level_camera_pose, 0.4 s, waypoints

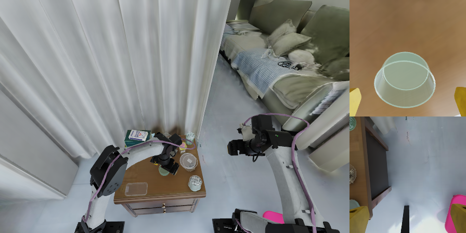R 316 582 360, -1 91 42, 100 0 3, 82. L -43 774 362, -1 100 0, 88 1 -48, 94. Camera 822, 1 71 70, 100 -2 0
R579646340499591542600500503082 L489694341499600500588501452094

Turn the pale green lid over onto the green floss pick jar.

R579645340499591542600500502082 L488699341499600499588501452094
